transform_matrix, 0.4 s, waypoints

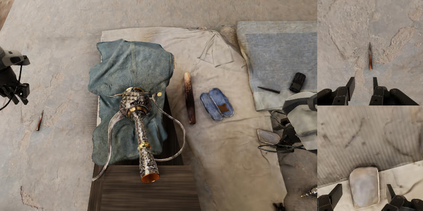R 367 -671 23, 7 20 -98, -94 33 0, 78. L 496 406 148, -38 4 -93, -2 -100 -4, 36. Camera 165 -211 872, 39 4 -92, 1 -100 -4
right matrix: -0.321 -0.944 0.073 0.367 -0.923 0.329 0.199 -0.671 -0.212 -0.003 -0.977 0.023; gripper: 0.078
left matrix: 0.926 -0.015 -0.376 0.496 -0.001 -0.999 0.039 0.406 -0.377 -0.036 -0.926 0.148; gripper: 0.036

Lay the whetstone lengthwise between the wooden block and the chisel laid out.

right matrix: -0.310 -0.948 0.068 0.368 -0.928 0.318 0.196 -0.674 -0.207 -0.002 -0.978 0.017; gripper: 0.079
left matrix: 0.922 0.002 -0.387 0.494 0.002 -1.000 0.000 0.400 -0.387 -0.001 -0.922 0.149; gripper: 0.035
